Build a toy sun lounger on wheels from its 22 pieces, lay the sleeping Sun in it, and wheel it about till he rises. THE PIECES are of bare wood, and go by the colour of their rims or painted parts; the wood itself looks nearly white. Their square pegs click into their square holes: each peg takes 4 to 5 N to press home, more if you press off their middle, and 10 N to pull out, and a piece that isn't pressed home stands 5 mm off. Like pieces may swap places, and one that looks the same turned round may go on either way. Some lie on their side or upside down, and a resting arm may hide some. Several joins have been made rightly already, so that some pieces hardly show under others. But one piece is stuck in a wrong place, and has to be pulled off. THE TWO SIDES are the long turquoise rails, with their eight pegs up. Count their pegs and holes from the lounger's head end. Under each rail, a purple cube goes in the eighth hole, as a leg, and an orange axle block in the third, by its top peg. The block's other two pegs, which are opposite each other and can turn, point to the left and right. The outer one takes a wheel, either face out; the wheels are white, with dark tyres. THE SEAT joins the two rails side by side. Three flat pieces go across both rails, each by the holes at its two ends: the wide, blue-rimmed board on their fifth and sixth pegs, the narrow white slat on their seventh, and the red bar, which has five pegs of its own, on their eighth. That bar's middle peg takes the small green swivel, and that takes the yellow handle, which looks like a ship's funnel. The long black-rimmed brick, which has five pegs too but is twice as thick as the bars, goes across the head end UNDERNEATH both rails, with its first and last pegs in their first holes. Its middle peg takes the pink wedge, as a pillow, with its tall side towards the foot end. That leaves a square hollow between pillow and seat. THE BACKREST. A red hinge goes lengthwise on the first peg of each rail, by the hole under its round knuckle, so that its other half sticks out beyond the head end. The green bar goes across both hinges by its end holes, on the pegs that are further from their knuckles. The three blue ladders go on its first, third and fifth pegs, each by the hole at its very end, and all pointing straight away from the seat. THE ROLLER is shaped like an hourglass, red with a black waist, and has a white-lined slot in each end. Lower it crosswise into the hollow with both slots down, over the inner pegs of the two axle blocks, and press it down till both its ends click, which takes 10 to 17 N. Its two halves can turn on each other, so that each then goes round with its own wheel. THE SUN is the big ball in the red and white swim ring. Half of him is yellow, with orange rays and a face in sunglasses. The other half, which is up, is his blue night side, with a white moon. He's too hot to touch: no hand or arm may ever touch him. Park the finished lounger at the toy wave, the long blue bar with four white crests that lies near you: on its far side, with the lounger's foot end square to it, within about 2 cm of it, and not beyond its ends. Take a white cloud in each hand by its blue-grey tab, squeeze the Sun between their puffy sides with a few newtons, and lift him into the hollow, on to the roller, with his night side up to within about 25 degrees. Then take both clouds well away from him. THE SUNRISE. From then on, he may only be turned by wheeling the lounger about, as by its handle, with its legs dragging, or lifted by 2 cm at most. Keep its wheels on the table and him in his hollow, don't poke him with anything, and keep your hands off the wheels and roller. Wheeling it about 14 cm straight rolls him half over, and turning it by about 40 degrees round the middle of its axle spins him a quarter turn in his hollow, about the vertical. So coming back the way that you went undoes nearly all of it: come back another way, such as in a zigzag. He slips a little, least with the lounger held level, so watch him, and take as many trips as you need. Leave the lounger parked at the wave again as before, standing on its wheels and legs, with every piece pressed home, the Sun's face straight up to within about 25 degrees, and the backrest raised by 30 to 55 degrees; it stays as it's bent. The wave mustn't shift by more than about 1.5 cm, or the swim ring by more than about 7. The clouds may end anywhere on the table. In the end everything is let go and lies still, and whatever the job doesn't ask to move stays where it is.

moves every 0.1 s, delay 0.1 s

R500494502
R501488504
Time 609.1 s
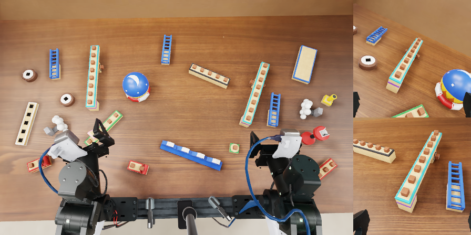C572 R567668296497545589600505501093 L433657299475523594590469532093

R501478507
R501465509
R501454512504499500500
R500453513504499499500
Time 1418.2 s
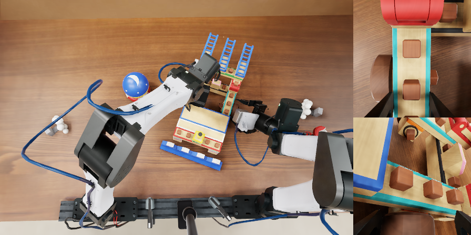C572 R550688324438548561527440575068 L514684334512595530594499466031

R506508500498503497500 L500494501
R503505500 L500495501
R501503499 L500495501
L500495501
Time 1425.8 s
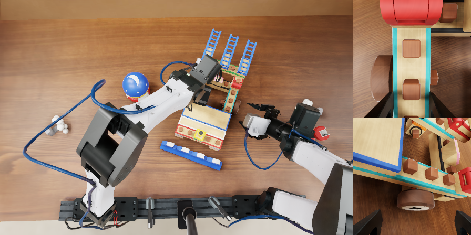C572 R557683318441552562528440575068 L516685337513592537594501465031

L499507506
L498507502
L499507499
L497507496
L496507492
L496507492
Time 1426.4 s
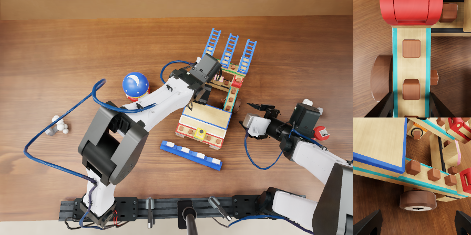C572 R557683318441552562528440575068 L516686338513592537594500465031

L495506490
L494506488
L494506486
L493506485497501501490
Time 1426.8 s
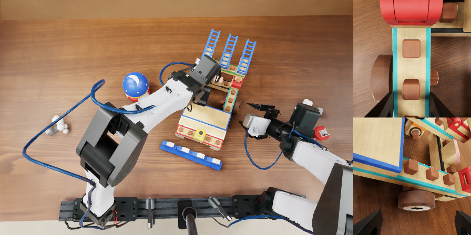C572 R557683318441552562528440575068 L516686337514592537594500465031

L493506485497501501490
L494506489
L495506492
L496506493
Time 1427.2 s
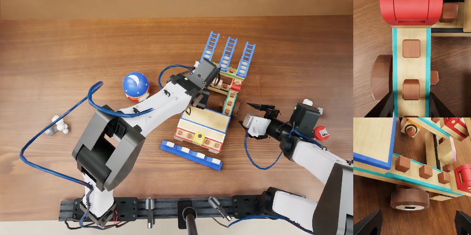C572 R557683318441552562528440575068 L515686334514592537594500465031

L496506493
L496506493
L496506494
L497506496
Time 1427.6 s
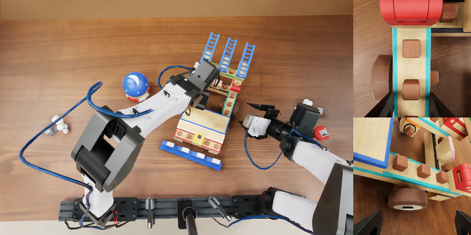C572 R557683318441552562528440575068 L515686334514592537594500465031

L496505496
L497505497
L497505498
L498505498
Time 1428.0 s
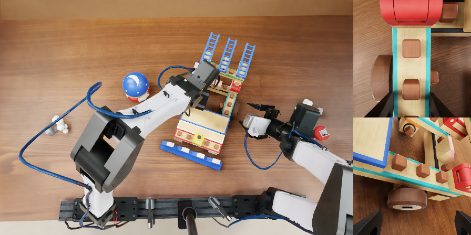C572 R557683318441552562528440575068 L515686334514592537594500465031

L498504498
L498504499
L498504499
L498504499
L498504499
L498504499
L498504499
L498504499
L498504500
L497504502499499499490
L498504505
L499504506
L499504508
L501503511
L502503512
L503504513
L501503511
L501503510
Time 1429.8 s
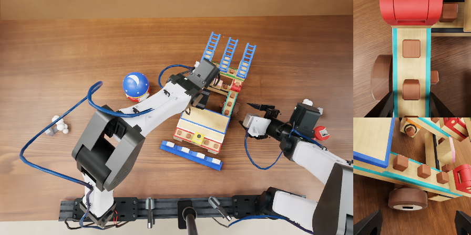C572 R557683318441552562528440575068 L515686334514592536593500464031

L501503510
L501503510
L501503510
L501504507
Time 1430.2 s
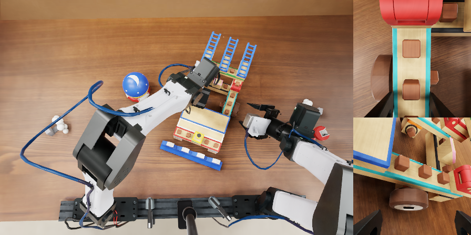C572 R557683318441552562528440575068 L515686336514592536593500463031

L500504503
L499504502
L499504501
L498504501
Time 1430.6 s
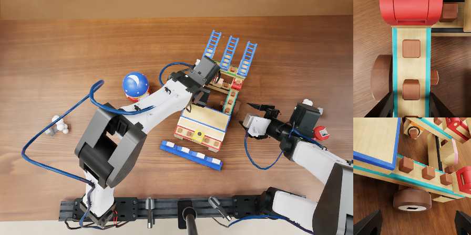C572 R557683318441552562528440575068 L516686336514592536593500463031

L498504500
L499504500
L498504500
L498504500
L498504500
L498504500
L498504502
L499503504499500500490
L500503506499501500490
L500503508499502500490
L500503509499503499490
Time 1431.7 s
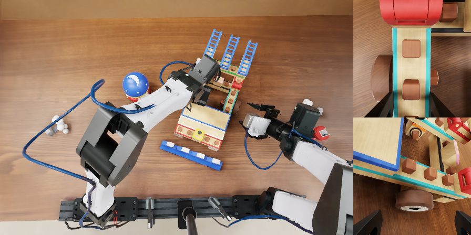C572 R557683318441552562528440575068 L516686338515592537593500462031

L501503508499503499490
L500503507
L499503506499502500490
L499503504
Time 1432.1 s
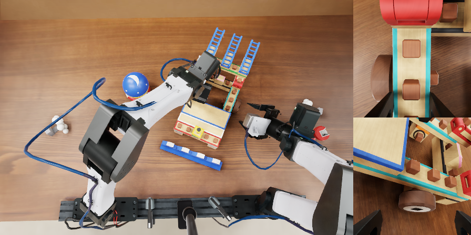C572 R557683318441552562528440575068 L517686340516592536591500459031

L498503502
L498503501
L498503501
L498503501
L498503501
L498503501
L498503501
L498503501
L498503501
L498503501
L498503501
L498503501
L498498501
L498493501
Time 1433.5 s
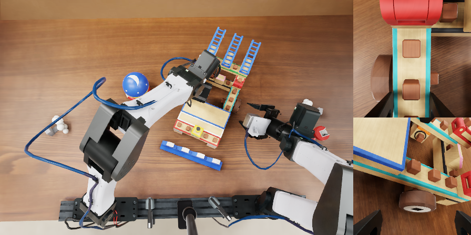C572 R557683318441552562528440575068 L517686340517592536591500458031

L500488500
L502483500501500499490
L503481503503499498490
L503479505504499498490
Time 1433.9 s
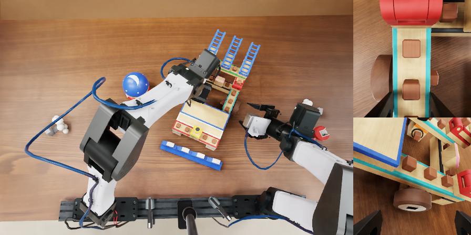C572 R557683318441552562528440575068 L516686339515593533591500458031

L503479506504499498490
L503479507505499498490
L502480504505498497490
L500480501505497497490
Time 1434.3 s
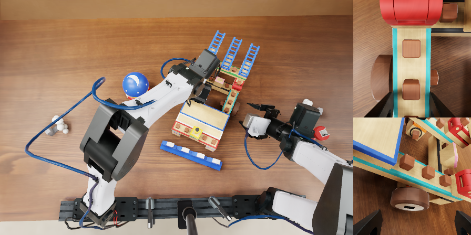C572 R557683318441552562528440575068 L516686338515594531590500457031

L497480496505495498490
L495481492505495498490
L495481492505494498490
L496481493505494498490
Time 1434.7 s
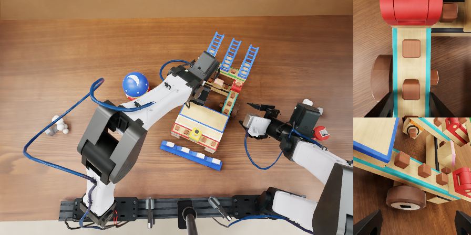C572 R557683318441552562528440575068 L515686336514594531591500458031

L496481494505494498490
L496481494505494498490
L497481494505494497490
L498481496505495497490
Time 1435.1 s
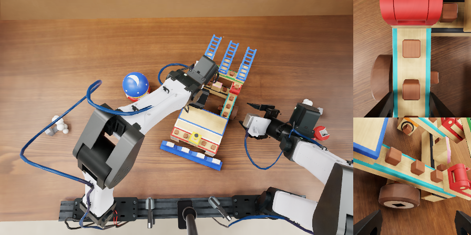C572 R557683318441552562528440575068 L514686333514594531592500460031

L499481500506495497490
L499481502506496498490
L500481502506496498490
L500481502505496498490
